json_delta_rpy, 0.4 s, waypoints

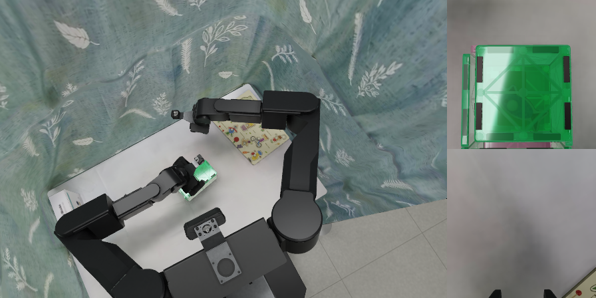R 471 -120 172, 13 21 -97, 86 -52 1, 20. L 312 -36 155, 11 -50 -86, -97 -22 0, 86. Camera 35 -16 1291, 26 -13 -96, -45 -89 0

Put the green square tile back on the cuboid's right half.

{"done": true}
